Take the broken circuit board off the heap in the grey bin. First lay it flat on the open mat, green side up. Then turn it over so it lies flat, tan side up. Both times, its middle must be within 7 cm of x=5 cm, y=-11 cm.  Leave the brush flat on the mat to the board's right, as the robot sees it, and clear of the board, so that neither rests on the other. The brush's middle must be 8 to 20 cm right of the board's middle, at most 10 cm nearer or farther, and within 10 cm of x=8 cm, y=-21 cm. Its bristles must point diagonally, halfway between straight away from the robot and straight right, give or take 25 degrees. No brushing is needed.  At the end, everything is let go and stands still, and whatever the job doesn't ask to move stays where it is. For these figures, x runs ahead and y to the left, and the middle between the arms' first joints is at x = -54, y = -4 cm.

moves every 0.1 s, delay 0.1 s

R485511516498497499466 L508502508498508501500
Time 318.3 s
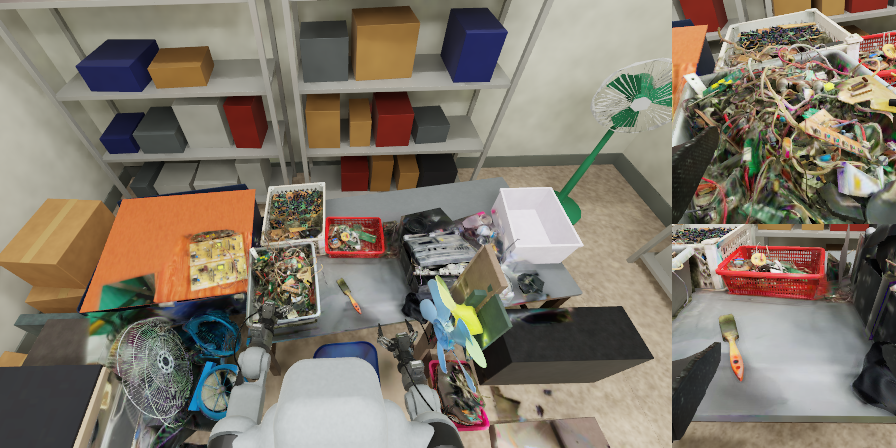C551 R544795369484529594598499517101e569770211 L435793398509528596599502490100e420785237

R471522532497494499466 L516504516495516502500
R464526541497493499475e515530553 L515503522495519504500
R464528541496493499493e515526556 L516502522495519504500e455490542
R463528541496493499500 L515505521495519503500e457486544
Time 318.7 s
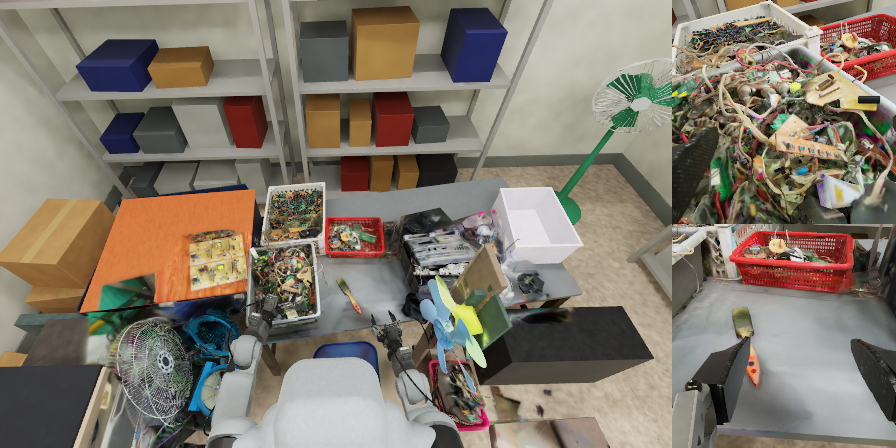C551 R531805383476534591597499526067e571779226 L443795405532536588593503464100e408782248

R464527541496493499500 L515506521495519503500
R463528540496493498500 L513509520495518504500
R464527541496493498500e500513558 L513509520495518504500
R464529540495493499500e502509559 L513511520494519503500
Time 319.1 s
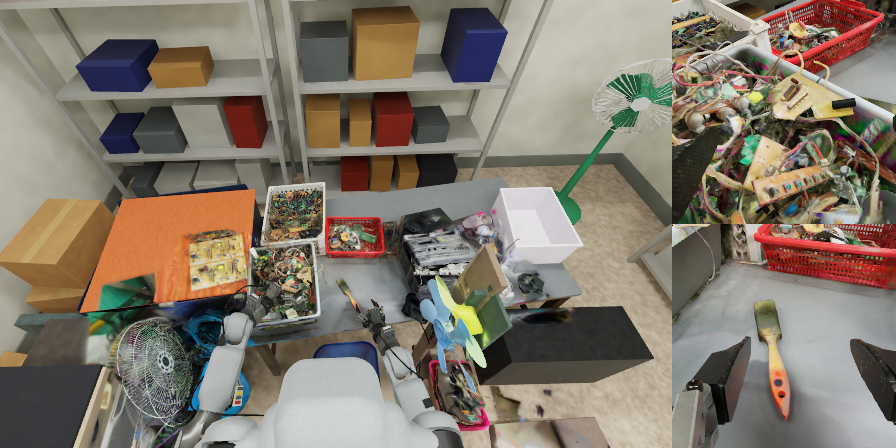C551 R515815399468540586593500536067e570786248 L451798411554544572579503439100e395776267

R469529540496493498500 L512511520494519503500
R479530535496493498500 L509510519496514503500
R488529531495493498500 L508509517497511503500
R497523524497496499500e506496535 L509510514497508502500e500488532
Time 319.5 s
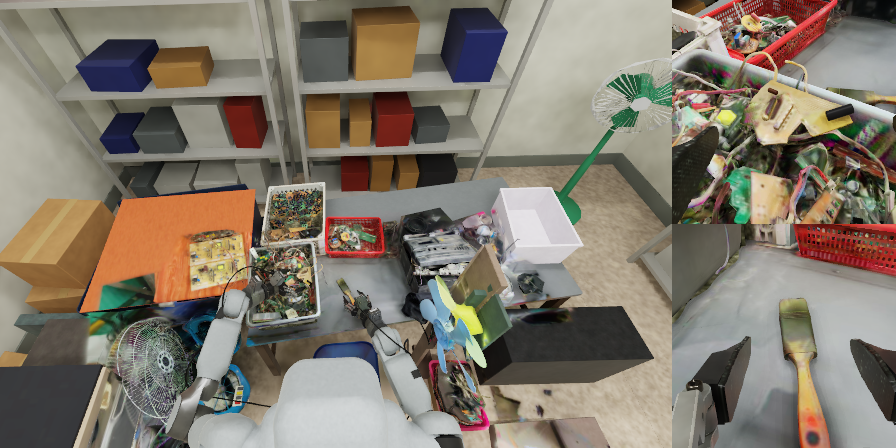C551 R506827414460546579589500545067e570788267 L456802417567550555563501422100e392770285

R499517518e505496525 L509508515498506501500
R501513508 L506506508499503501500
R501505503 L501502503
hold
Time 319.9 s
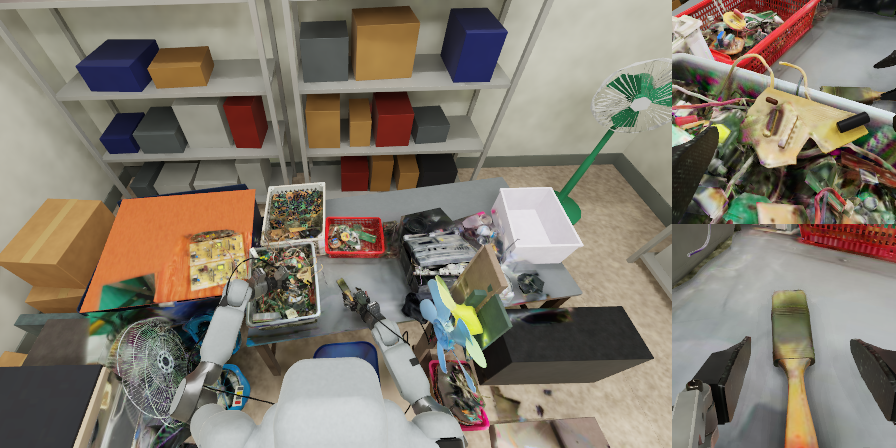C551 R505831418459547578589500546067e570787275 L459804421569552551559500419100e392768293

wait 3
R496506506 L502506502
R493510510 L504509503500501500500
R491510510 L506510503
R494507506 L503506503
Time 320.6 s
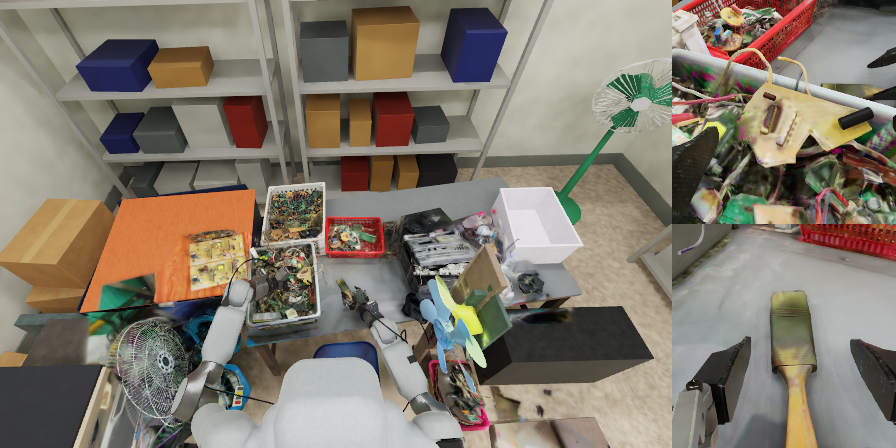C551 R504834421459547578589500546067e569787277 L460807421569552550558501419100e393768293

R496507504e504497509 L502504503
R497507503e506497509 L501504503
R499508503 L502504502
R499506502 L501503501
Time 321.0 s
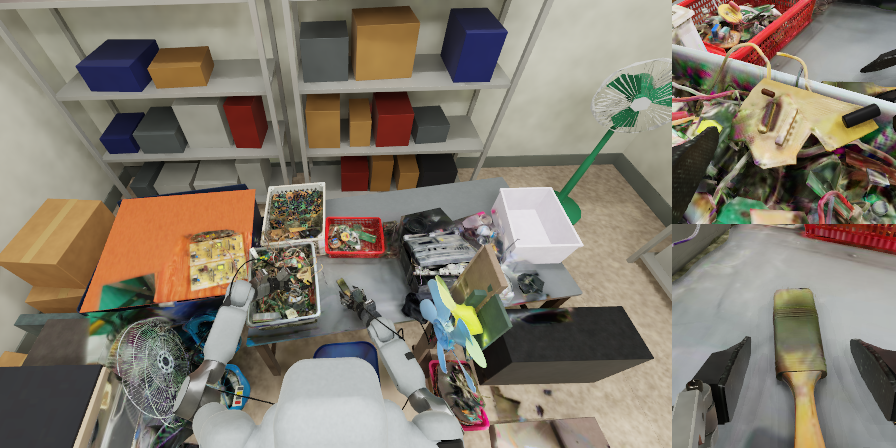C551 R502836423459547579589500546067e569787280 L460808422569552550558501419100e394768294

R499506502 L501503501
R498506502 L502504502
R498507502e504497507 L502506502
R498504500e505497505 L501503501
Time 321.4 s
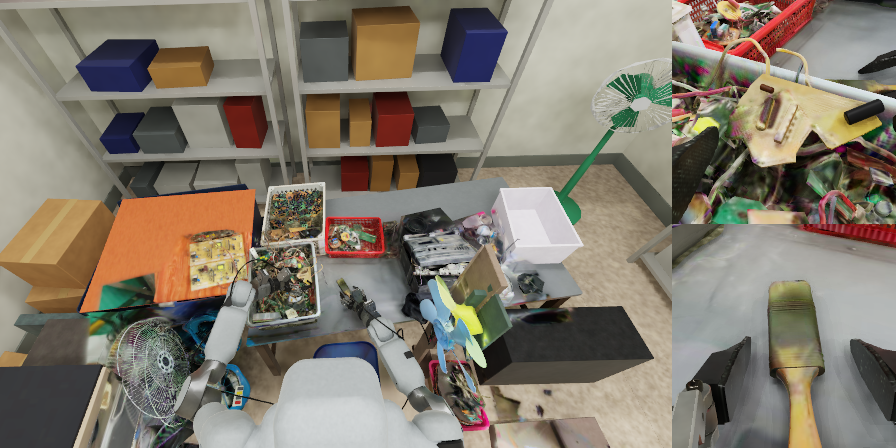C551 R502839423459546579589501546067e569786281 L461810422570552550558500419100e395769294

hold
R501500500500500499494 L500499501500500500494
R500500500500500499494 L500499501500500500494
R500500500500500500488 L500499501500500500488
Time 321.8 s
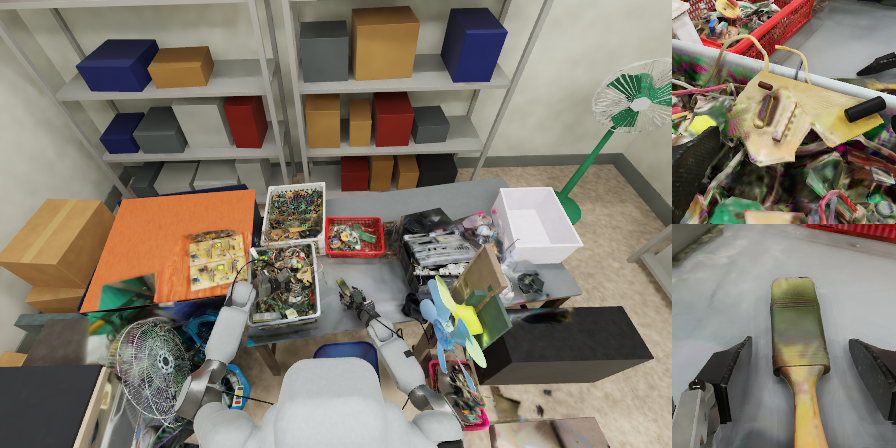C551 R502839423459547578589500546063e570786282 L461810422569552550558500419096e395769294

R501501500500500500488 L500500501500500500488
R501501500500500500488 L500500500500500500488
R501501500499500500488 L501500500500500500488
R500501500499500500488 L501500500500500500494
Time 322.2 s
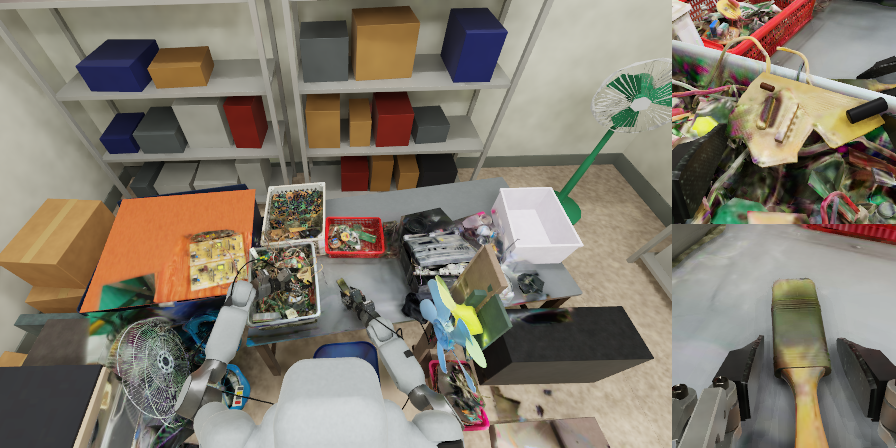C551 R501839423459547578589500546047e570786283 L461810423569552550558501419091e395769294

R501501500500501500488 L501500500500500500494
R501501499500501500488 L501500500500500500494
R500501499500500500488 L501500500500500500504
R499501499500500500488
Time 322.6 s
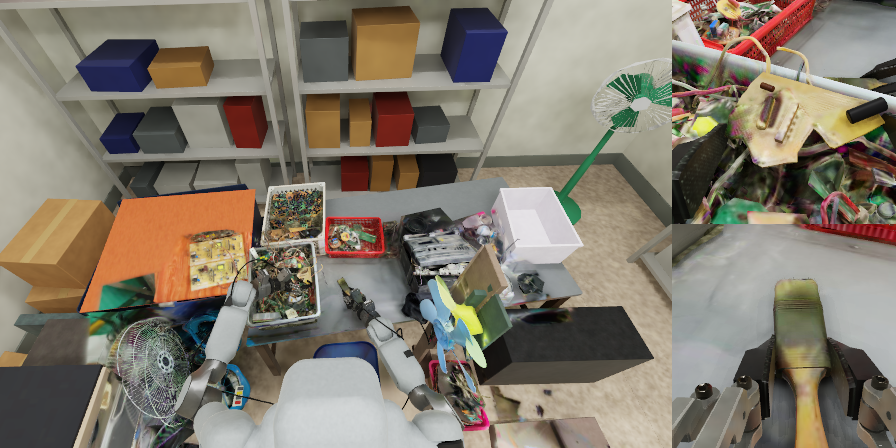C551 R502839424460547579589500546034e570786283 L461810423569552550558501419091e395769294

R499501499500500500494
R499501499500500500494
R499501499500500500494
R499501499500500500504
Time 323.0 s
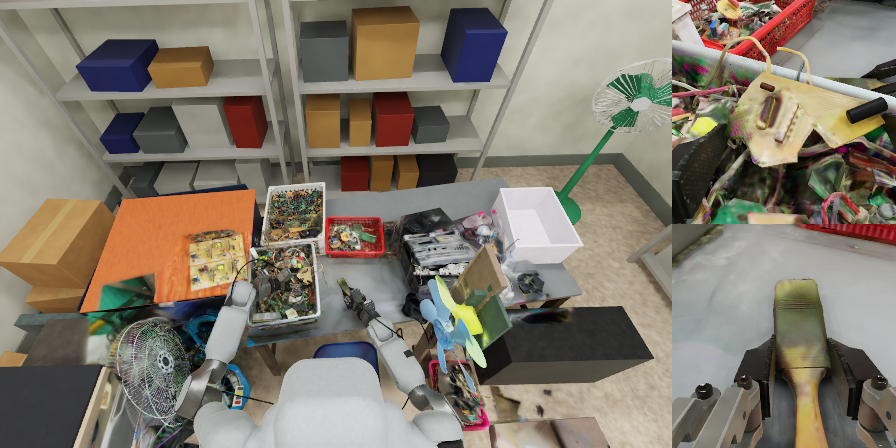C551 R502839424460547579589500546034e569786281 L461810423569552550558501419091e395768295

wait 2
R507486500499505500500 L499491501
R514471501499510500500 L498481502
R525472503502518501500 L501473502507504505500
R532481505503524501500 L505470503515506510500
R534495501501525501500e479506488 L508479502519508514500
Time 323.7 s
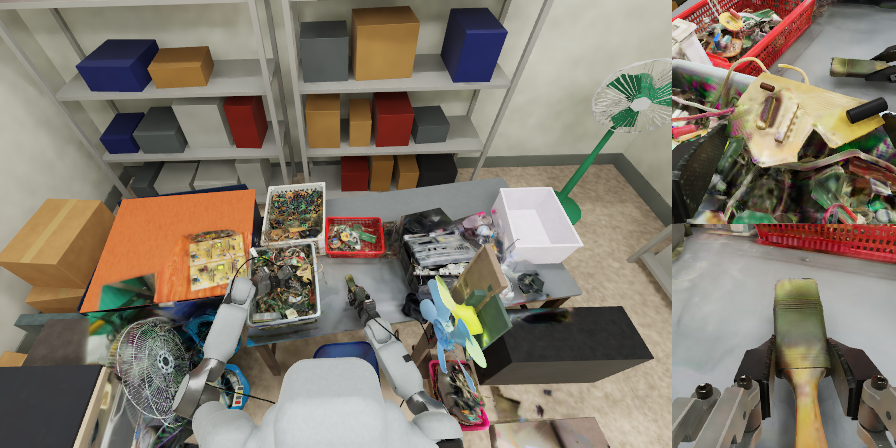C551 R513833424481548586598499522034e565788277 L461802424567552552555512417091e393767295

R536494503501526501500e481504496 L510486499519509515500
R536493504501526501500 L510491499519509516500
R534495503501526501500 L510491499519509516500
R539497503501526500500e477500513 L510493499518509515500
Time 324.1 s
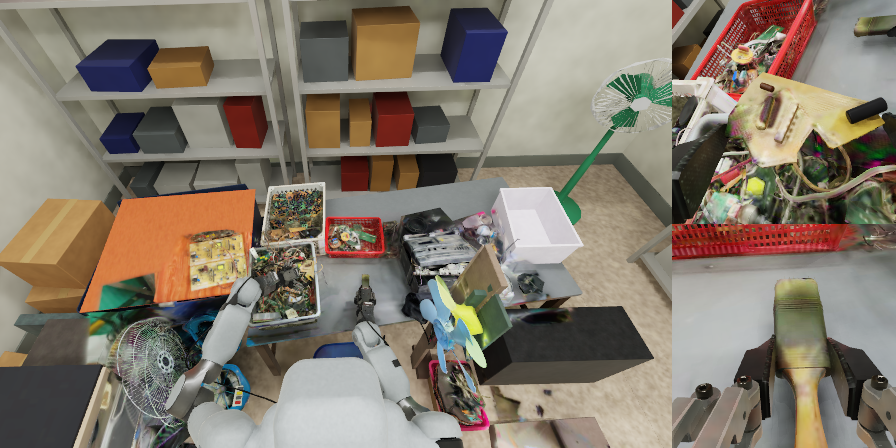C551 R529832424516547587598499483034e554790275 L465798424562552559537547420091e389765294

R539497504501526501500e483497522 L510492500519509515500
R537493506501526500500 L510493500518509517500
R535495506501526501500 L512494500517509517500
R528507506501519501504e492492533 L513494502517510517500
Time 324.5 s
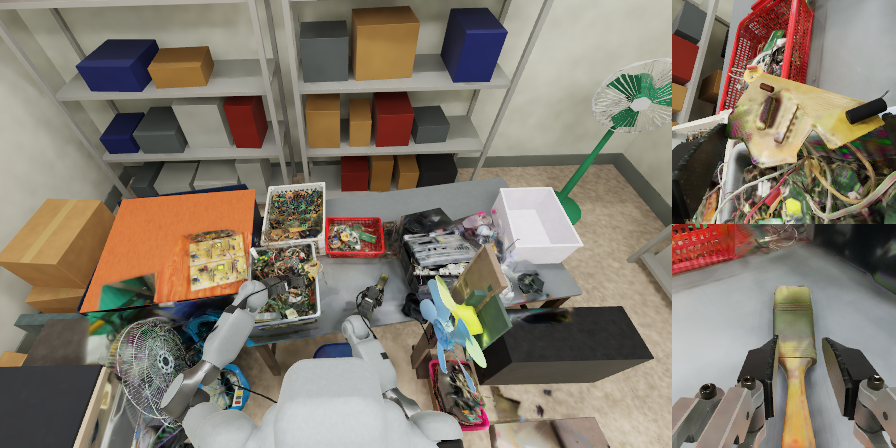C551 R545832424547547574584500446029e546789283 L469797425557550565512573433091e387763294

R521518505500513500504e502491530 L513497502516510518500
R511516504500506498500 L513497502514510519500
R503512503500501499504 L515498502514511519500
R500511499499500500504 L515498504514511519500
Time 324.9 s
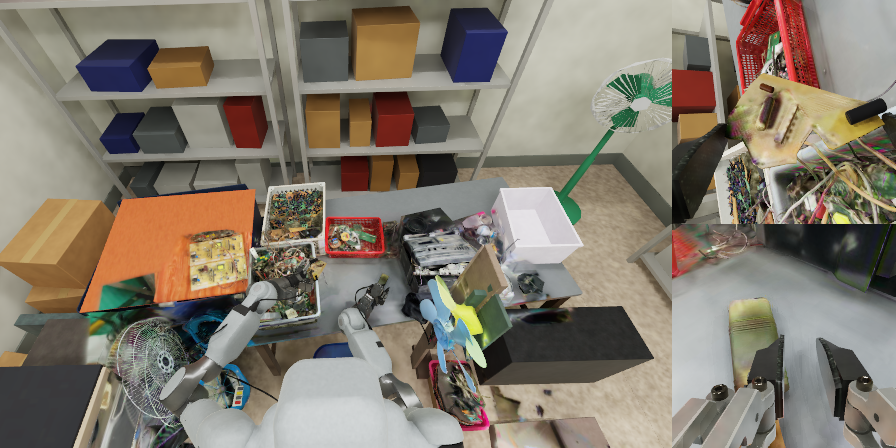C551 R550836426556545570578501437022e545787291 L475796426552551568481585451091e387760297

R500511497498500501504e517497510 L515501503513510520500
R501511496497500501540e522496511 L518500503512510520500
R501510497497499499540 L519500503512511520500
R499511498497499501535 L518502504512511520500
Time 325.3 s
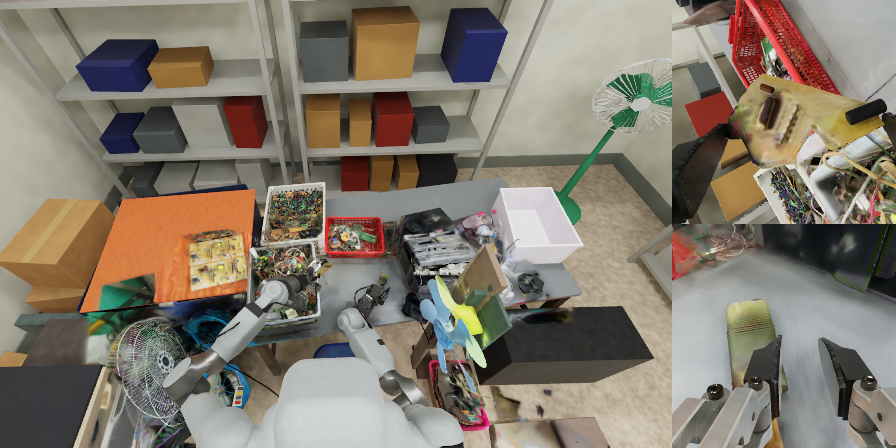C551 R551836426557545569577501436045e549786294 L481798427547553571449581472091e388757304

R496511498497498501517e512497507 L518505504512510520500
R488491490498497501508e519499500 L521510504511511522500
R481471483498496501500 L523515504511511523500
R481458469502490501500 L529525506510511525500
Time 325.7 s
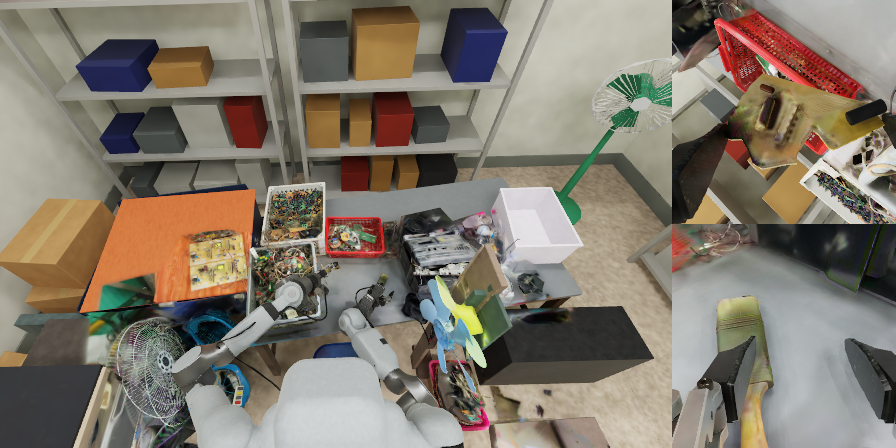C551 R548833421556548568578498438062e558785290 L489801429540554574423563496091e394755312

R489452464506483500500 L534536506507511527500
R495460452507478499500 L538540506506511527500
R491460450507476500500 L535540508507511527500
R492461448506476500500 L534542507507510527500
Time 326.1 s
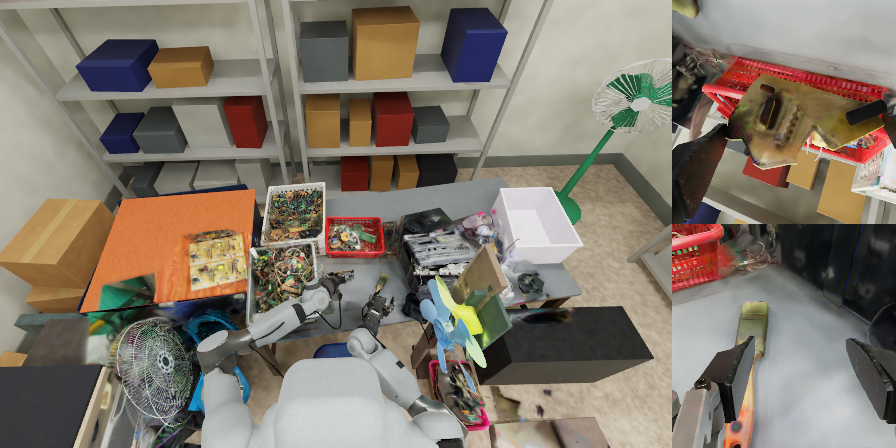C551 R546818403534541584593500462062e580782272 L505816432531559575406528516091e410754323

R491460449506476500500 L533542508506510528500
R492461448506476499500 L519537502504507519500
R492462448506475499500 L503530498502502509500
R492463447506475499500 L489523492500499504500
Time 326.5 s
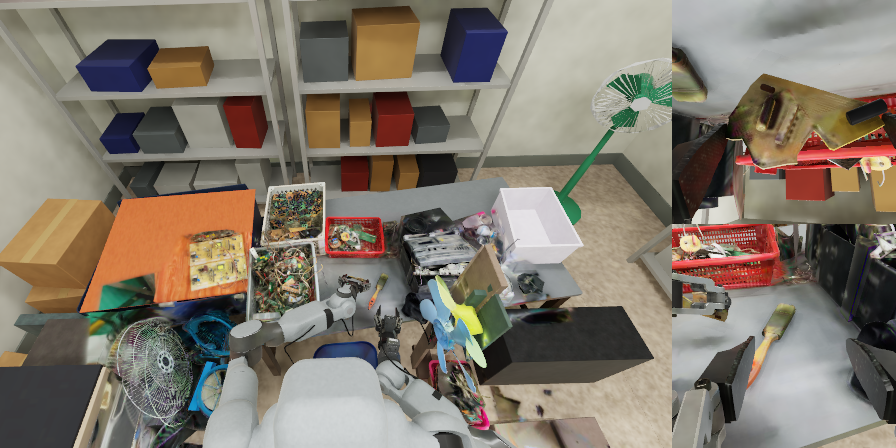C551 R543804382503534594600501497062e608764255 L515830432522561576404501527091e424754329

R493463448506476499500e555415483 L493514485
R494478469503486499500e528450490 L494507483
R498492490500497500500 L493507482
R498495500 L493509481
